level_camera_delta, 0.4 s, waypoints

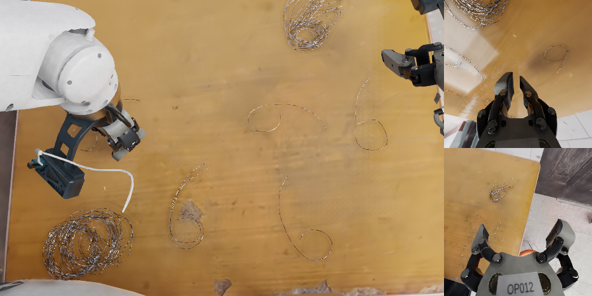R 135 677 383, -22 60 76, 96 -1 29, 126. L -302 806 321, -5 100 -8, -74 1 67, 11. Camera 851, -18 92 35, 98 19 0

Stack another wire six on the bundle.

L432508579501531501501
